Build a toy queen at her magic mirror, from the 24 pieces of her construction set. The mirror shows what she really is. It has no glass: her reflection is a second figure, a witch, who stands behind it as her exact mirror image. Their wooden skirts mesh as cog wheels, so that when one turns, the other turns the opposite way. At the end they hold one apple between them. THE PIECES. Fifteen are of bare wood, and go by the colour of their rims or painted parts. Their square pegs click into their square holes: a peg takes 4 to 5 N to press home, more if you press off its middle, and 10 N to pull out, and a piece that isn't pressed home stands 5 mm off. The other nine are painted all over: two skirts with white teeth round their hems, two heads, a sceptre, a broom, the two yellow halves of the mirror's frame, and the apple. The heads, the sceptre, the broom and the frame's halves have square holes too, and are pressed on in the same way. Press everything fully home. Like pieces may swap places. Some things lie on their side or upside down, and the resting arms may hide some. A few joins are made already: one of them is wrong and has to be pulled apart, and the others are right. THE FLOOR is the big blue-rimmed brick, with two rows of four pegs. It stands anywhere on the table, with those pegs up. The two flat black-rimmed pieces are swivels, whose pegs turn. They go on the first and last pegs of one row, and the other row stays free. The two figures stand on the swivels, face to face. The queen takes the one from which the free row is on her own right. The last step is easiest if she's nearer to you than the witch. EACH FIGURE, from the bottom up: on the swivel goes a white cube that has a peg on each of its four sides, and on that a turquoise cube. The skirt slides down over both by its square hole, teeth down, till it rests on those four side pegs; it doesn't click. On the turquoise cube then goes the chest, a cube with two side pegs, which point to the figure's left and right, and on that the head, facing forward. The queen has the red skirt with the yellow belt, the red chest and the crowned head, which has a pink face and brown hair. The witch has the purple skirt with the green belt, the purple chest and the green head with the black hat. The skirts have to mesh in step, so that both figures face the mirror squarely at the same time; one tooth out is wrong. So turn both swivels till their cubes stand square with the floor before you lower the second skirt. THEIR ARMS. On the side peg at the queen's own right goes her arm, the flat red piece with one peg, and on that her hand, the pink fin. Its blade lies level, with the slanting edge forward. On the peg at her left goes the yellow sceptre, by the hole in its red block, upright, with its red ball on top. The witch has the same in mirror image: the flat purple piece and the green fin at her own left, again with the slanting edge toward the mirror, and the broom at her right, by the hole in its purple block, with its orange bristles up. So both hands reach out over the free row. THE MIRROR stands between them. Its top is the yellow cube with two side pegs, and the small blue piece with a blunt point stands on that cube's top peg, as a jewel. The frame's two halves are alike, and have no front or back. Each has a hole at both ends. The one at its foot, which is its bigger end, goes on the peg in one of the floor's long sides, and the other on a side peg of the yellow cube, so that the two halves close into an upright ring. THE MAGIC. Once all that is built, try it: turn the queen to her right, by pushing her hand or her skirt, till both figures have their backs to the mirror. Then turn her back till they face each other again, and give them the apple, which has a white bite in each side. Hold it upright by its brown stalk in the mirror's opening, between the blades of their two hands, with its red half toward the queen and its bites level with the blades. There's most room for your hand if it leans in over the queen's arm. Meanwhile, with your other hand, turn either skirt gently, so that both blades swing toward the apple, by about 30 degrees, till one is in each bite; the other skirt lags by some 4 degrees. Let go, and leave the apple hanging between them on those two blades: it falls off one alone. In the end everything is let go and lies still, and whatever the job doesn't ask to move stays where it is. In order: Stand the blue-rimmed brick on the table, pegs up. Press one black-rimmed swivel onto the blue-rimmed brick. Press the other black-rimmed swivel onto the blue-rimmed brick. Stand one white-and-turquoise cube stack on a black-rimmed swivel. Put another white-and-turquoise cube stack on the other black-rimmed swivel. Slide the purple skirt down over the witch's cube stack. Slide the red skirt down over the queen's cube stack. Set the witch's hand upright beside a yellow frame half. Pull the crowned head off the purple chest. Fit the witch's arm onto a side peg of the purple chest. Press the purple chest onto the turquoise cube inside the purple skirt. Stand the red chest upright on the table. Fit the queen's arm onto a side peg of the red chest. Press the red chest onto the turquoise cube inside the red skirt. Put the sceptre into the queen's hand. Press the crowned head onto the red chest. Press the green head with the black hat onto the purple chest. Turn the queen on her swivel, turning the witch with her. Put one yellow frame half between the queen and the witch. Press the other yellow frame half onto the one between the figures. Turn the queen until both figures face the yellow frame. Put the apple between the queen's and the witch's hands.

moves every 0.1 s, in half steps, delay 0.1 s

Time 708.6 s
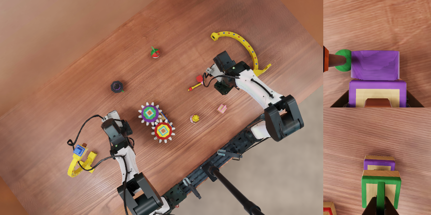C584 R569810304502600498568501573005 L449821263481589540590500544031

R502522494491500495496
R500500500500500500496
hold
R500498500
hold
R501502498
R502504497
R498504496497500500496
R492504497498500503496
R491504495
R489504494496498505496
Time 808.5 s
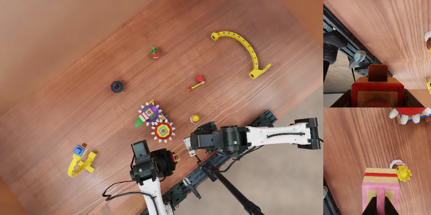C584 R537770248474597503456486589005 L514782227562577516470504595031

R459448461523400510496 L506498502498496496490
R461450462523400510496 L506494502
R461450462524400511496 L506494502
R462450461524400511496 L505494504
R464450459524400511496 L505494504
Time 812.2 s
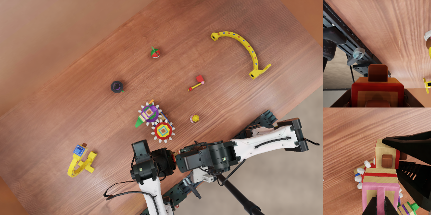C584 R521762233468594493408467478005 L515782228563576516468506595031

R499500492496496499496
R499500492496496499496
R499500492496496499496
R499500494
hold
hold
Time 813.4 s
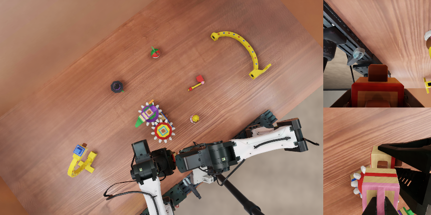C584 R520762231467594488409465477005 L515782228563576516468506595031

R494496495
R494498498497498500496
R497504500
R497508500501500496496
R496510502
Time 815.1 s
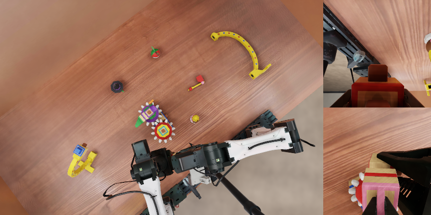C584 R519764230469594487409467474005 L514782228563576516469506595031

R512478524504500518496 L503498502
R514494521503504510496
R514506518500506503496
R509506515500506503496
R506504512500506503496 L497502498
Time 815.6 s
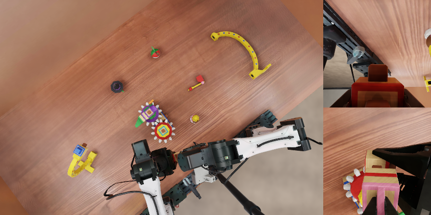C584 R520762230463592485412461473005 L515782228564575517469505595031

R504504511501506498496 L497502498
R501510511502506497496
R501510511502506497496
R501510511502506497496
R501510511502506497496
R501510511502506497496
R503510510502504497496
R502508507
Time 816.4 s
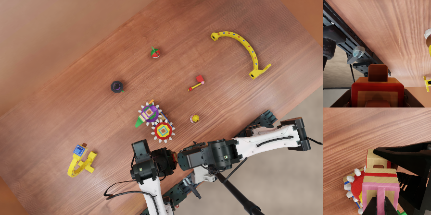C584 R520763231463592486412461474005 L515782228564575517469505595031

R502504504
R500504503
R500504503
R502504504
R502502504
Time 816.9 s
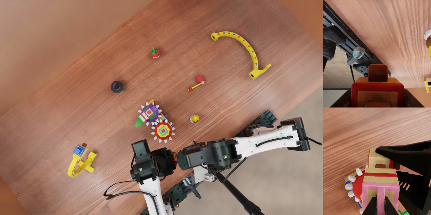C584 R520763231464592486411461474005 L515782228563576516469506595031

R502502504
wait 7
R498500496497504500496
R496498492494506501496
R496502492496504499496
R495506491497502498496
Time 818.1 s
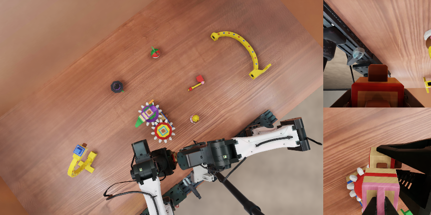C584 R520764232464592487410462477005 L515782228563576517469505595031

R493508492
R493510492498498496496
R493508492
R493510492498498496496
R493508492
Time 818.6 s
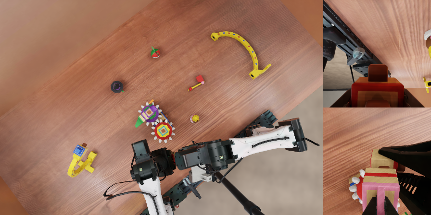C584 R519766232467593488409465478005 L514782228563576516469505595031

R493508492498498496496
R493512492
R493514492 L504498501
R493516492499498494496 L506496502504500495490
R500500500500500500496 L506494502504500495490
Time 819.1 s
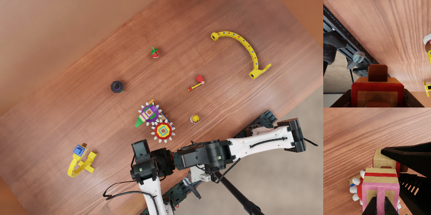C584 R519767231467594488409465478005 L514783228561578516469505595031

L509494502502500494490
L509494502503500492490
L509492502503500492490
R499474502499502507496 L509492502503500492490
R496446502496502515496 L512494501503500492490
R505454504496504515496 L510494503503500492490
R511466506497506513496 L509494502502500494490
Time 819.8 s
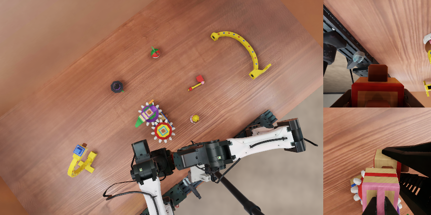C584 R519766232467594488409465479005 L514782228562577517469505595031

R509474502496502512496 L506498499
R506488495495498509496
R501492493497498508496
R501490493497498508496
R498492493496498505496
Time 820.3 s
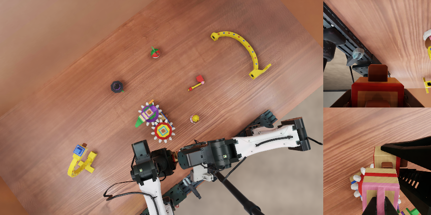C584 R520765232464592488410462480005 L514782228563576517468505595031

R495496494498498503496
R496496492
R496496492
R498496493
R498496493
R498496493
R496494492
R496494492
R496494492
R495494494
R495494494
R496494492
R496494492
R496494492
R495494494
R495494494
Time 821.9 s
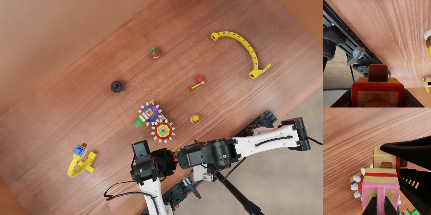C584 R520765232463592488410462480005 L515782228563576517468505595031

R498494493
R498494493
R498494493
R498494496
R498494496
R496494495
R498494493
R498494493
R498494493
R496494495
R495490491496494505496
R493488487494492505496
R492484484492488507496
R494488485494490505496
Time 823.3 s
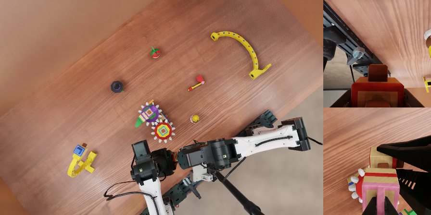C584 R520765232463592486410461480005 L515782228563576517468505595031

R494492488498492503496
R495496491499494502496
R493500492498494499496
R493504492498494499496
R492506491498494499496
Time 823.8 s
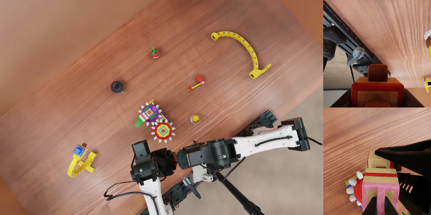C584 R519766231463592485410461479005 L515782228563576517468505595031

R492508491500494497496
R492512491500494497496
R500500500500500500496
R500500500 L503496502
L503496502
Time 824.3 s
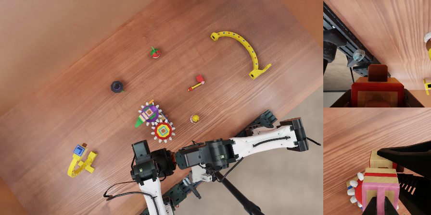C584 R519767231464592485410462479005 L514782227562576516468506595031

L503496502
L503496502
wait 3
R497494498
R495488494496498505496
R493486492496498505496
R491484488495498506496
R491488488495498506496
R492490491495498504496
R492496491495498504496
R493498489496498502496
R495502491
R495506491496496499496
R496506489
R497508488495496496496
R493506489497498498496
R491506493497498500496
R490506490
R490506487494496501496
R496510489497496498496
R501512493496498495496
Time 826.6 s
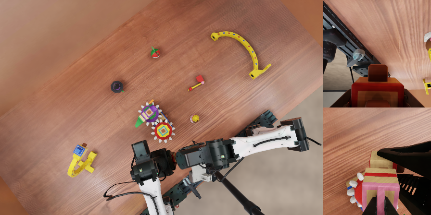C584 R519767231463592485410461479005 L514782227562577517468506595031

R501512493498498493496
R502514497501498493496
R502516501503500492496
R502516501503500492496
R502516501502500494496
R502516501502500494496
R502516501503500492496
R502516501503500492496
R502516501502500494496
R502516501502500494496
R502516501503500492496
R497476500499500504496
R492438501496502515496
R492436504500504513496
R490440503501506508496 L494506498
R490470500502502504496 L486512495497500510490
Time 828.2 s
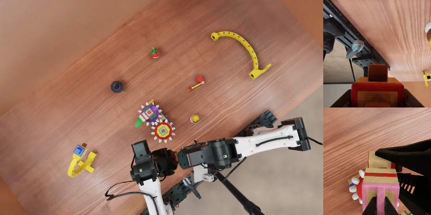C584 R520763232463592486410461480005 L517780229567572519468505595031

R498504496501498498496 L484516495495500514490
R501514496 L482518494495500514490
R501514496504498495496 L482518494495500514490
R498512496 L482516494495500514490
R498512496504498495496 L482516494495500514490
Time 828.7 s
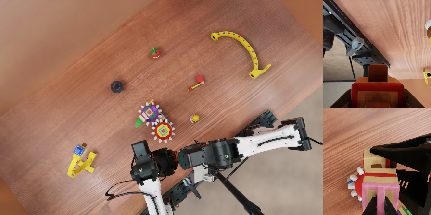C584 R520762232462592487410460480005 L517780229568571519468505595031

R498512496 L482518494495500514490
R498512496 L482518494495500514490
R498512496 L482516494495500514490
R498512496 L482516494495500514490
R498510496 L482516494495500514490
R500508497 L484516495496500512490
R500504497 L486514495497500510490
L488512496497500510490
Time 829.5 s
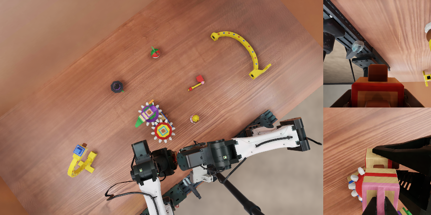C584 R520763232464592488410462480005 L516780228566573518468505595031

L486512495495500509490
R501502496 L488512493495500509490
R501502496 L486512495495500509490
L488512496497500510490
L488512496495500509490
L488512493495500509490
R501500496498494499496 L489512494495500509490
R502498494497490500496 L489512494495500509490
R501500493497490500496 L489512494495500509490
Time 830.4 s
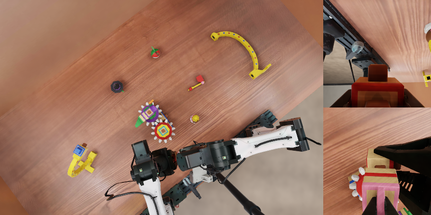C584 R520764232464593489410463479005 L516781228566573518468505595031

R498502493497492498496 L489512494495500509490
R498506493497494498496 L489512494495500509490
R496508492496494495496 L489510494497500508490
R496508492497496498496 L491508495498500506490
R495508494497496498496 L492506497
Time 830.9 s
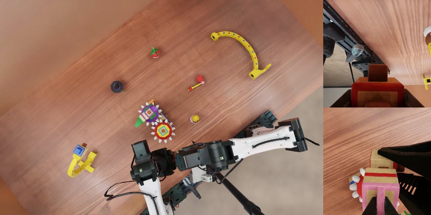C584 R519766231466594489409465477005 L515781228564575518468505595031

R498510493496496495496 L495504496
R498512493496496495496 L497504498
R500500500500500500496
R500500500
R500498500
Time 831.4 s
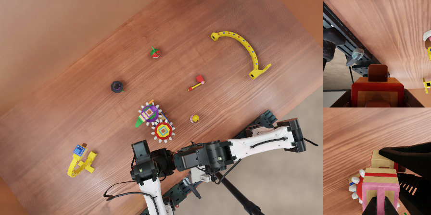C584 R519766231467594489409465476005 L514782228563576517468505595031

R502496501
R502494501
R503494502
R503492502
R505490504
R505488504
R505486504
R505486504
R505484504
R505484504 L500504497
R502484504 L497504498
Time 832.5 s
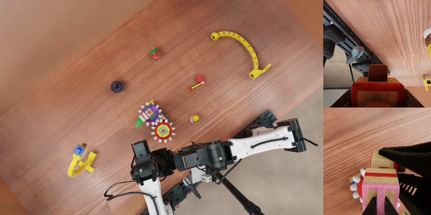C584 R519766231468594489409466476005 L515781228564575518468505595031

R502486504 L497504498
R502486504 L495506496
R502486504 L495506496
R500482500498498503496 L495506496
R497476498495498506496 L497506498
R495476494494498508496 L495506496
R493474492494498508496 L495506496
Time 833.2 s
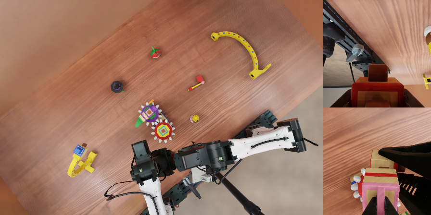C584 R520765231468594489409466476005 L515781228564574518468505595031

R495476491494496508496 L495506496
R495478491494496508496 L495506496
R495482491494496505496 L495506496
R495486491494496505496 L495506496
R496490489495496504496 L495506496
R496494489493496502496 L495506496
R499494489494496501496 L495506496
R499494489494496501496 L497504498
R496492492495496504496 L496504499
R492490494496498505496
R492490491495496506496
R491488488494496505496
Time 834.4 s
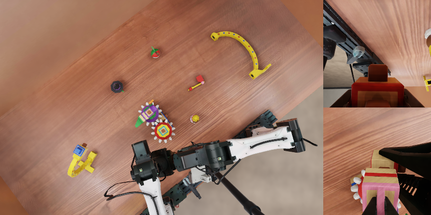C584 R519766231469594488409467476005 L515782228564575517468505595031

R499492492495496504496
R504494495497496500496
R505494496
R506496499498498499496
R506498505501500498496
R505498504
R505498504
R505498504
R505498504
R505498504
R505498504
R503496502
R502496501
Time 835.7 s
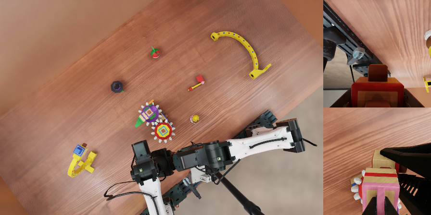C584 R519766231469594489409467476005 L515782228563576517468505595031

R500496503
R500496503
R500496503
R500496503
R500496503
R500496503
R500496503
R500496503
R500496503
R500496503
R500496500
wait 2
R499496502
R499496502
R499496502
hold
R499468502498502509496
R496440502495504516496
R496438505495506519496
R497444508494506521496
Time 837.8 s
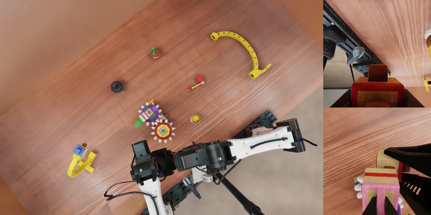C584 R520763231468594488409466476005 L515782228564575517468505595031

R505474506495504514496
R505498504495502506496
R504506501
R503508500
R497508498497500500496
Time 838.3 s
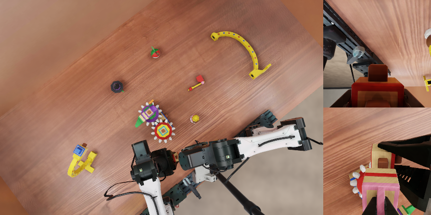C584 R521761232465593488410463477005 L515782228564575517468505595031

R494510498498500499496
R494510498
R494510498
R495510496
R495508496
R494508498
R494510498
R494510498
R495508496
R495508496
R494508498
R494508498
R495508496
R494508498
R494508498
R495508496
R495508496
R494508498
R494508498
R495508496
R495508496
R494508498
R494508498
R495508496
R495508496
R494508498
R492504494496500502496
R492498491494498505496
R489494489492498507496
R491490485491496508496
R493492489492498507496
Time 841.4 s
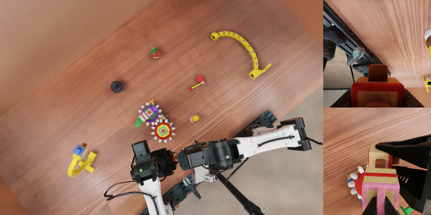C584 R520761231463592486411461477005 L515782228563575517468505595031

R495494491494498505496
R496498492
R495502494496498502496
R495506494
R495510494497498498496
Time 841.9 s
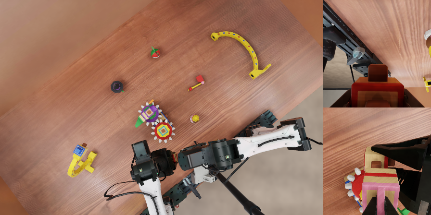C584 R520761231463592485411460477005 L515782228563575517468505595031

R493514492
R492518494498500496496
R492518494498500496496
R492520494499500494496
R492520494
R492520494498500496496
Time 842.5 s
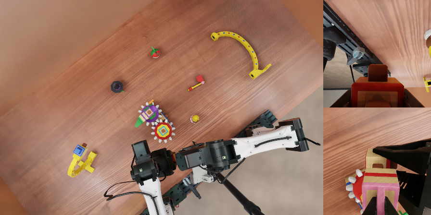C584 R519763231466593486410463476005 L515782228563575517468505595031

R492518494498500496496
R492520494499500494496
R492522494499500494496
R492520494
R492520497499500494496 L503496500
